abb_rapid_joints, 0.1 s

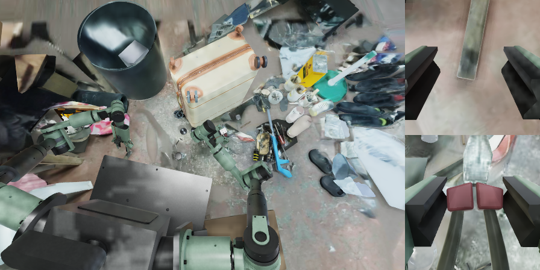R joints 133 -86 -125 -81 1 112 95, 470 -297 171, 34 -44 -83, -79 -61 0, 41. L joints 52 81 -38 -75 -66 105 126, 263 286 120, -53 7 -85, 14 99 0, 49. Camera 175 -213 1311, 22 4 -97, 21 -98 1
T_ROB_R: MoveAbsJ [133.4,-85.6,-125.4,-81.0,1.2,112.2,95.1], vmax, fine, tool0;
T_ROB_R: g_MoveTo 40.9;
T_ROB_L: MoveAbsJ [51.7,80.8,-38.1,-75.0,-65.6,105.0,126.5], vmax, fine, tool0;
T_ROB_L: g_MoveTo 49.0;

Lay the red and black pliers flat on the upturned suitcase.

T_ROB_R: MoveAbsJ [135.4,-81.6,-125.1,-95.0,6.2,119.2,85.8], vmax, fine, tool0;
T_ROB_R: g_MoveTo 0.0;
T_ROB_L: g_MoveTo 50.0;
